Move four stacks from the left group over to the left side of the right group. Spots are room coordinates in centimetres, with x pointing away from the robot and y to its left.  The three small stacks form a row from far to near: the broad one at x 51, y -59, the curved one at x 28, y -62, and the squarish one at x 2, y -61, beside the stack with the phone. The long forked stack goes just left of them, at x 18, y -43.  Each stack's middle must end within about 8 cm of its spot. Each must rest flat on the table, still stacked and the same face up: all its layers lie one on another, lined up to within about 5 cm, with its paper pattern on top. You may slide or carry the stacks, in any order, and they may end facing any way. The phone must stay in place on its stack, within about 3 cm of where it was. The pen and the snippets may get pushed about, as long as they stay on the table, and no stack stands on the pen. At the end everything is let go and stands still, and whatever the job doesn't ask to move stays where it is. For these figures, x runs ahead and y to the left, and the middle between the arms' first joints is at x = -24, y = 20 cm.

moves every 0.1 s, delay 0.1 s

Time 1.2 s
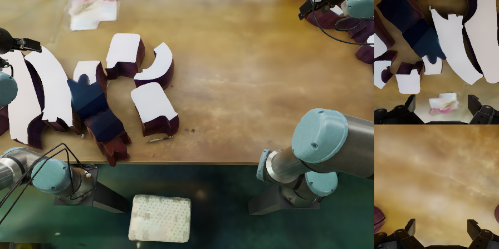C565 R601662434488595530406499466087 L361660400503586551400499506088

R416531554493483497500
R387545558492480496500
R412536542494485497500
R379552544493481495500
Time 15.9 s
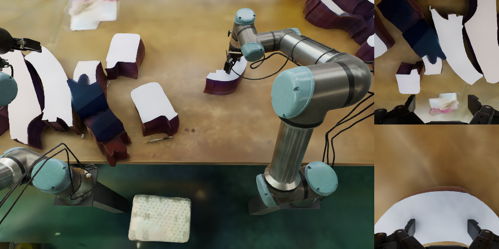C565 R550747441500600502439501420088 L361660400503586551400499506088

R527502496
R528502496499501500500
R526502496
R526502496
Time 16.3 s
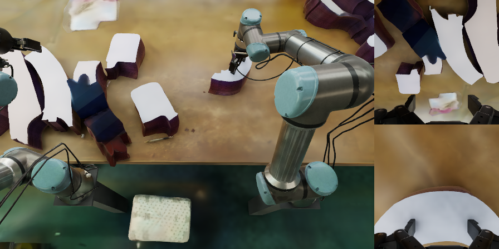C565 R556747440500600502439501421088 L361660400503586551400499506088

R525502496
R525502496499501499500
R526502496
R526502496
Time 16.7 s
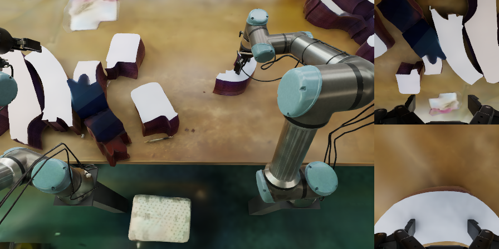C565 R561747439500600502439501421088 L361660400503586551400499506088

R527502495
R528502495
R526502496499501499500
R526502496
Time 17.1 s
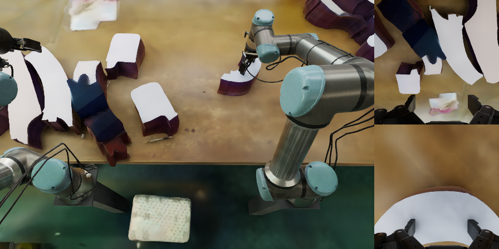C565 R567747439500600501438501421088 L361660400503586551400499506088

R526502496
R526502496
R527502496499501500500
R527502495
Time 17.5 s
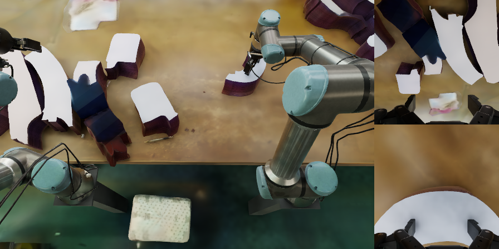C565 R573747438500600501438501422088 L361660400503586551400499506088

R527502495
R526501495
R524501495499501500500
R524501496
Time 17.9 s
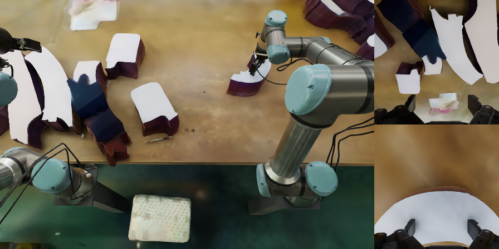C565 R579747437500600501437501422088 L361660400503586551400499506088

R525502496
R525502496
R526502496499501499500
R526502496
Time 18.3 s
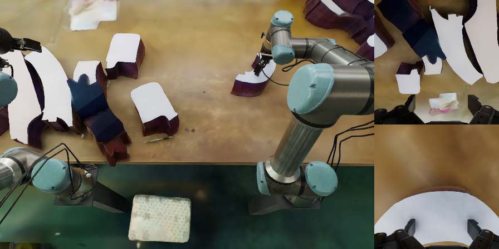C565 R584747436500600501437501422088 L361660400503586551400499506088

R527501495
R527501495
R525501495499501499500
R525501496
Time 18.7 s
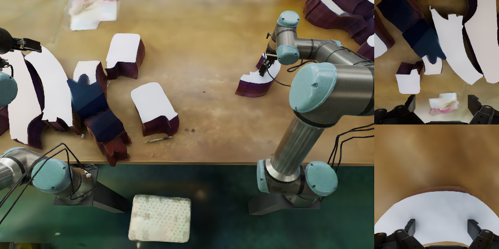C565 R590747436500600501436501423088 L361660400503586551400499506088

R525501496
R526501496500501500500
R527502496
R527502496
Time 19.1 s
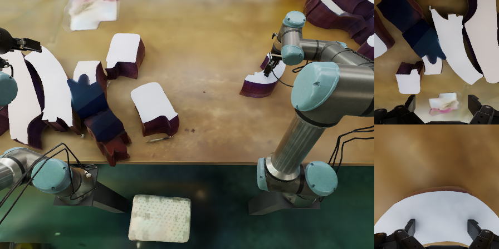C565 R596747435500600501436501423088 L361660400503586551400499506088

R526502496
R526501495499501500500
R524501495
R524501495
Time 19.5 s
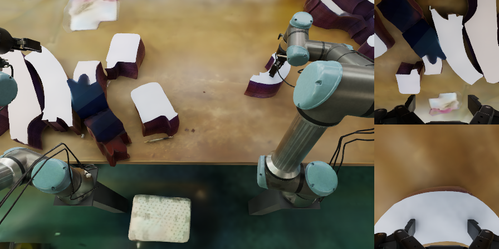C565 R602747434500600502435501424088 L361660400503586551400499506088

R524501495
R525502495
R525502495499501500500
R526502495
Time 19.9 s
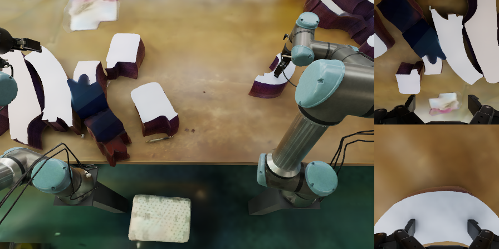C565 R607747434500600501435501424088 L361660400503586551400499506088

R526502496
R526501496
R524501496
R524501495499501499500
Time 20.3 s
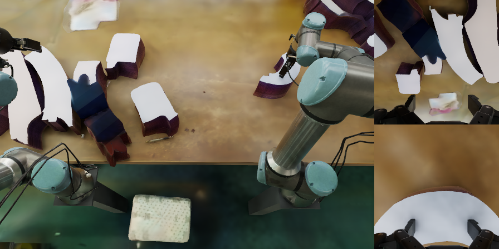C565 R613747433500600501435501424088 L361660400503586551400499506088

R524501495
R525501495
R526501495
R526501495
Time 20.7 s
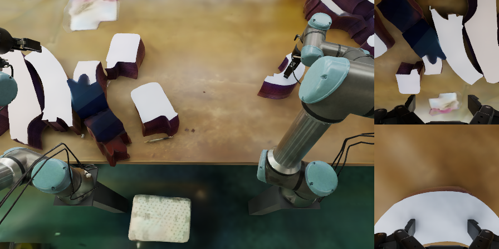C565 R618747432500600501434501425088 L361660400503586551400499506088

R526501496499501500500
R526501496
R525501496
R524501496
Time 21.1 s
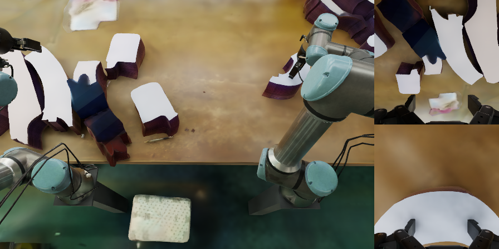C565 R624747431501600501434501425088 L361660400503586551400499506088

R524502496
R525502496499501500500
R525502496
R526502496
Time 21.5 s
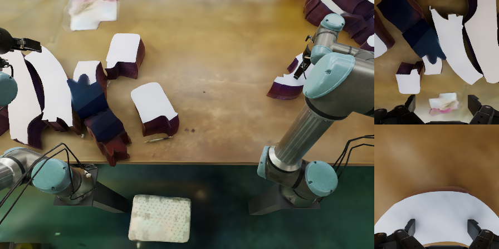C565 R630747431500600501433501425088 L361660400503586551400499506088

R526502496
R526502495
R524502495499501500500
R524502495
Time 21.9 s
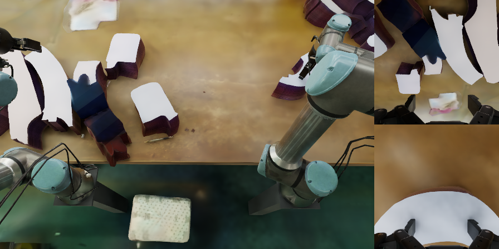C565 R636747430500600501433501426088 L361660400503586551400499506088

R524502496
R524501496
R525501496
R525501495499501500500
